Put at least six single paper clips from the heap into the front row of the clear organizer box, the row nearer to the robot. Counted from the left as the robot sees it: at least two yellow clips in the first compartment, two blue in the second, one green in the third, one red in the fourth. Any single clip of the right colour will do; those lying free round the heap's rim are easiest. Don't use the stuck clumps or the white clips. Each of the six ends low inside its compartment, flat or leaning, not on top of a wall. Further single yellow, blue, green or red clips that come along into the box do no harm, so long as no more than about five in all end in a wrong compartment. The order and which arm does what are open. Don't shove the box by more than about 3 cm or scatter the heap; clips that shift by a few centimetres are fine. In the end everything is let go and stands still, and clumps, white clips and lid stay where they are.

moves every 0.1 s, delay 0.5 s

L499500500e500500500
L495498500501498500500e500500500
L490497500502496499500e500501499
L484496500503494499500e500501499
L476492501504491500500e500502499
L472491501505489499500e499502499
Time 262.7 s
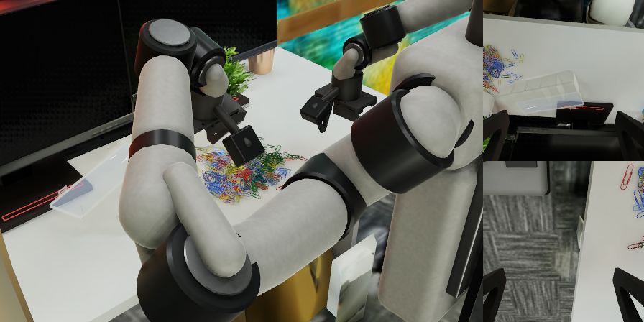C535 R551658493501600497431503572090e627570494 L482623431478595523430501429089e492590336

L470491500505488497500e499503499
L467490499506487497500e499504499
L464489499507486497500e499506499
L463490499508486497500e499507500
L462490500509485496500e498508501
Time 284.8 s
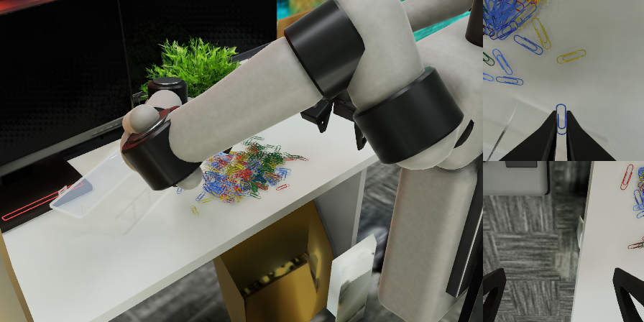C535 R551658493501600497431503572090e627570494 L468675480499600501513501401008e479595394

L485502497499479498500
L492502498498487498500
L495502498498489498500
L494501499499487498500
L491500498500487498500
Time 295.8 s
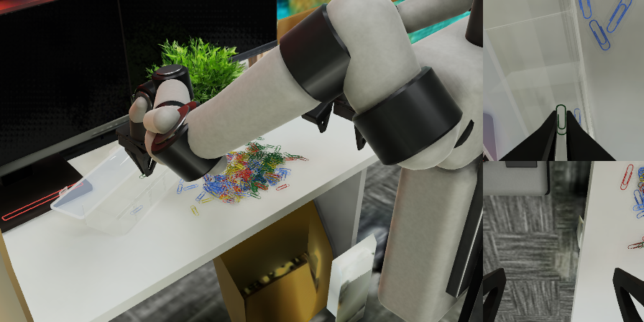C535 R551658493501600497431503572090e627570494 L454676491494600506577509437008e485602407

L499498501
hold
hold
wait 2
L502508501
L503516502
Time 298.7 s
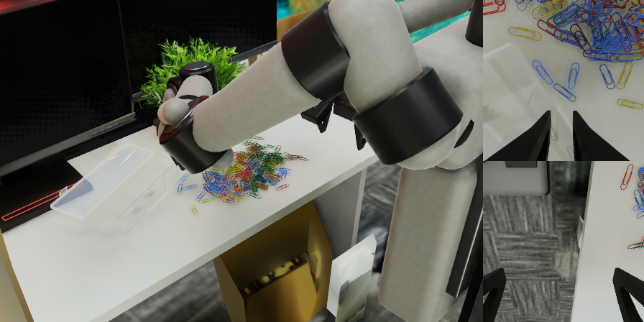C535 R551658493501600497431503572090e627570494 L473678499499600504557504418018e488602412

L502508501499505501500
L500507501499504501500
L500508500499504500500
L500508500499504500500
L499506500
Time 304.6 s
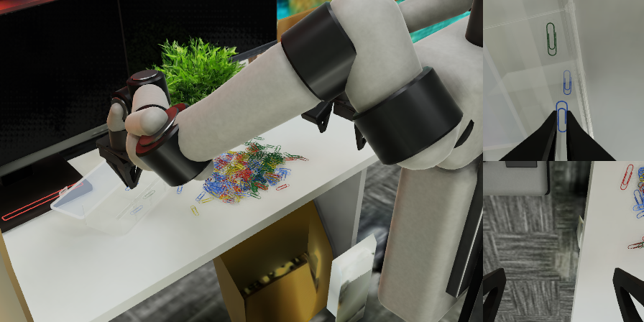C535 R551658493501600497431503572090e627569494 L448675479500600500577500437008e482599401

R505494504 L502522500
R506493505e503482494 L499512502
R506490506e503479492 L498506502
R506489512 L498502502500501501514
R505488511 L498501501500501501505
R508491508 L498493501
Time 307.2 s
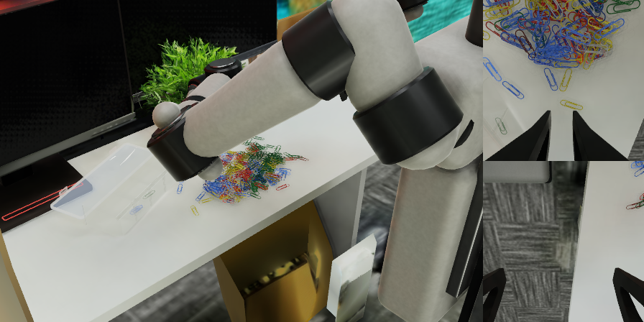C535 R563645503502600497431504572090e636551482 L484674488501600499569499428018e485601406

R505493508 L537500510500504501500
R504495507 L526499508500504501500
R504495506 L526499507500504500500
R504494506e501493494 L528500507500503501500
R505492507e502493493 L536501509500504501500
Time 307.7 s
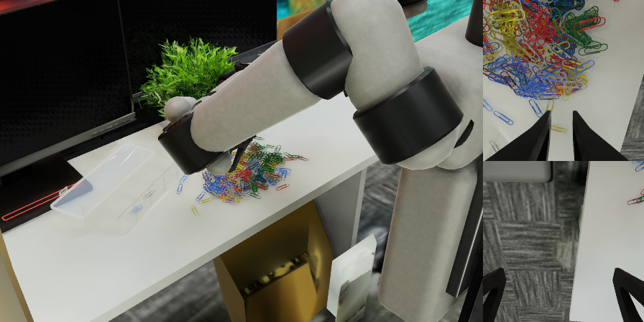C535 R565643504502600496431504572090e637550480 L499674492501600499565499424018e488602411

R502494505 L528500508500504501500
R501494504 L521505506500503501500
R504495503 L517511504499503501500
R505494505 L519513503499503501500
R503494506 L517508504500503501500
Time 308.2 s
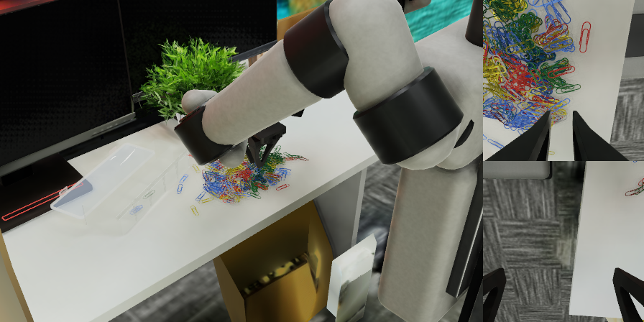C535 R567640507502600497432503573090e639548478 L514673496501600500561499421018e493603417

R503495505 L508509504501503501500
R503496505 L501512502
R503496505 L499514500500503501500
R503496505 L500511501500503501500
R503496503 L500508502501503502500
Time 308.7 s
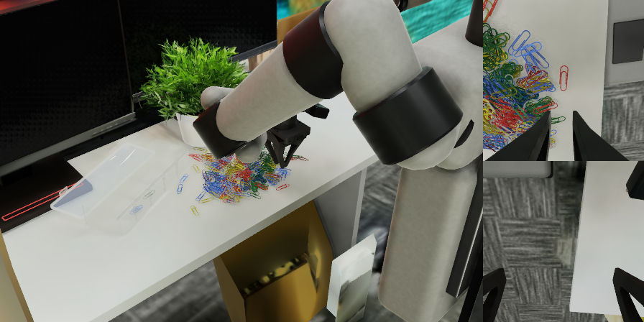C535 R568638508502600496431504572090e640547476 L525676498502600499557498418018e498605422

R502496503 L501507502501503502500
R502497504 L501507501
R502497504 L501507501
R502497504 L501507502
R501497503 L501506502
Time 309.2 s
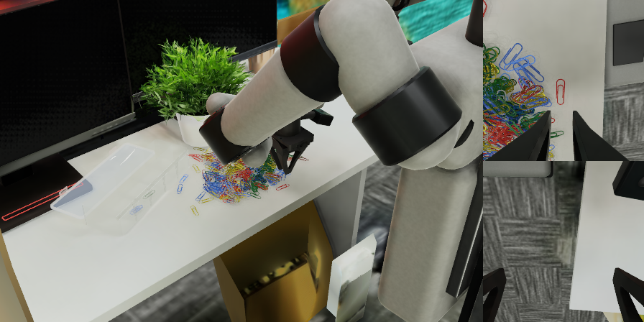C535 R569637509502600496431504572090e640547475 L525680498501600499556498417018e500608422

R501498503 L500503501
R501498503 L499502501
R501499502
hold
hold
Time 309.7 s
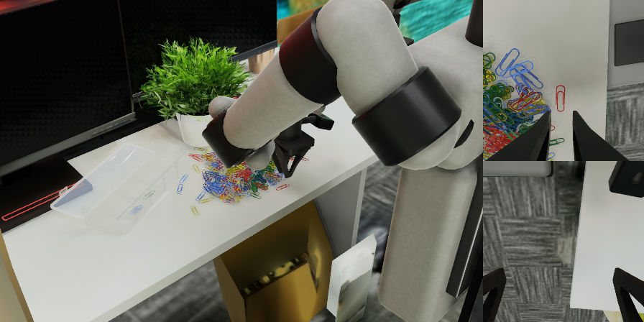C535 R569637509502600496431504572090e641547475 L525683498501600498556498417018e501609423

hold
hold
hold
hold
hold
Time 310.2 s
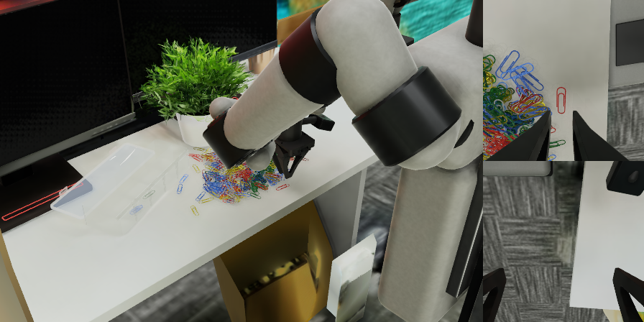C535 R570636509502600496431504572090e641546475 L525683498500600499555499416018e501609423

L500506500500501500500
L499513500
L499517499500501499500
L501515500
L501511501
L500507502
L500500500500500500500
L500500500
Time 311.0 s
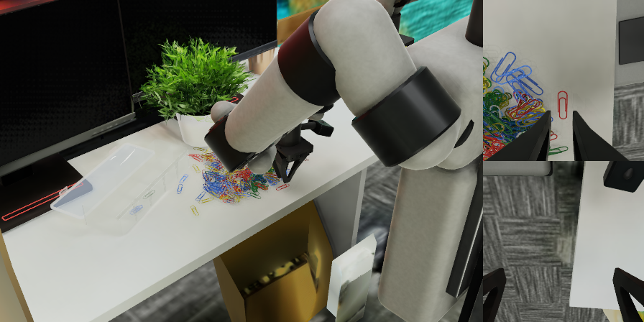C535 R570636510502600496431504572090e641546475 L525688498500600499553499415018e501611422

L499494502
L498493501
L500490500
L500491500
L500495499
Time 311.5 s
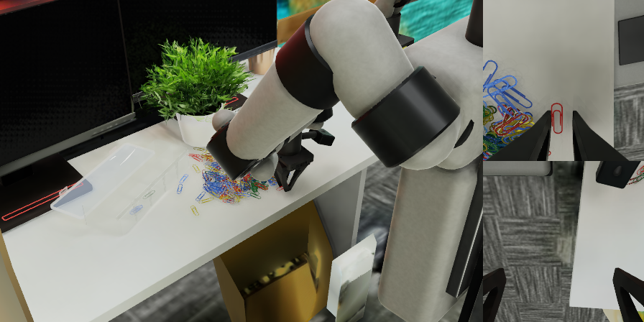C535 R570636510502600496431504572090e641546475 L525691497500600499551499414018e502612421

L501498497
L501498497
L501498497499498498500
L502497498500497497500
L502491501500497498500
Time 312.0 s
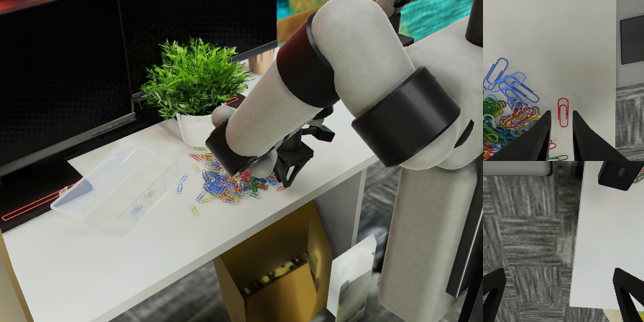C535 R570636510502600496431504572090e641546475 L525688498499600500551500414018e502611422

L501486505
L502489504
L502492504
L503496502
L502497501
L501497501
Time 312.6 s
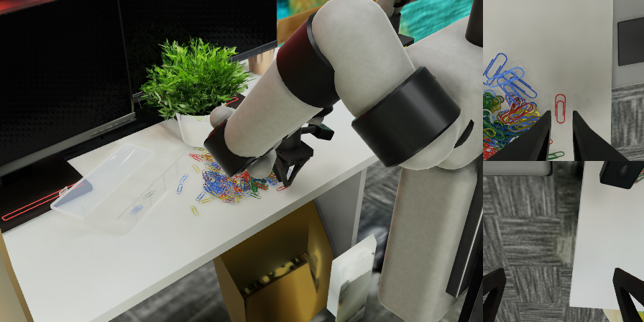C535 R570636510502600496431504572090e641546475 L524687497500600499554499416018e501611421

L502497501
L500498502
L500499501
hold
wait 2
L502505500500501500500
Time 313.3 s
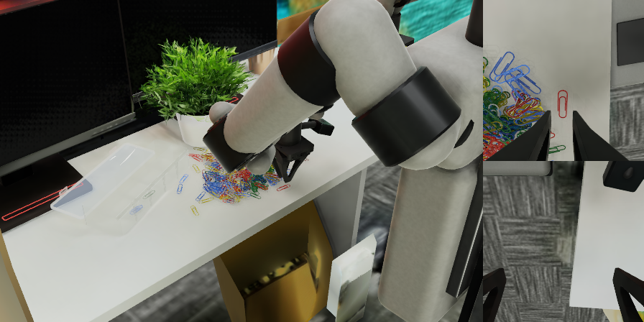C535 R570636510502600496431504572090e641546475 L525685498501600499554499416018e501610422

L503509500
L502509500
L500510499500502501500
L499509501500503501500
L499509501
L500509501
L499508501
L498507502
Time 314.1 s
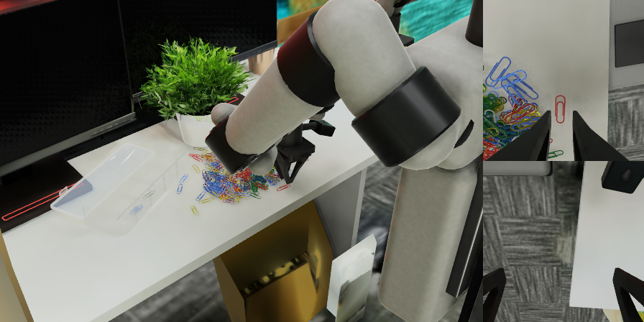C535 R570636510502600496431504572090e641546475 L526687498502600498554498416018e502611422

L498506502
L498506502
L498504502502502502500
L498503501
L498502501
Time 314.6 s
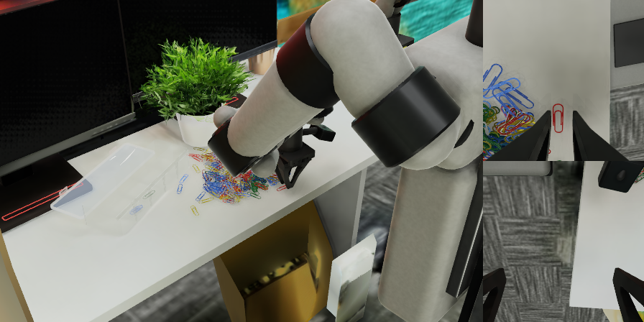C535 R570636510502600496431504572090e641546475 L526689498502600497553497415018e503612422

L499502501
L499502501
L500502500
hold
hold
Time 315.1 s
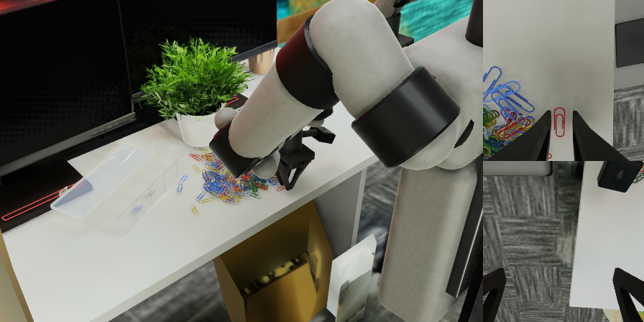C535 R570636510502600496431504572090e641546475 L526690498502600498553497415018e503613422

hold
L500501500
L500502500
L500502500500500500495
L500501500500500500495
L501501500499500500495
L500501499499500500495
L499502499499499500495
L499502499499499500495
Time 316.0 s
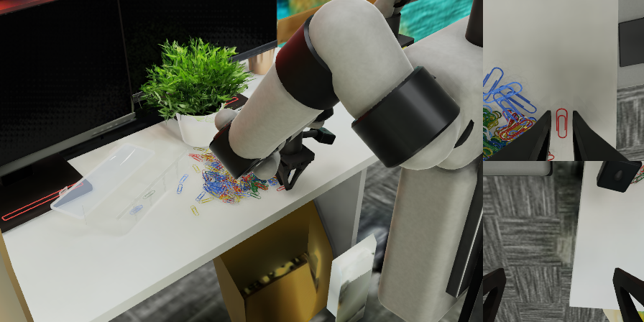C535 R570636510502600496431504572090e641546475 L526691498500600500552499414016e503613422

L499502499499499500495
L499502499500499500495
L499502499500499500495
L499501499500499500495
L499492499500499500507
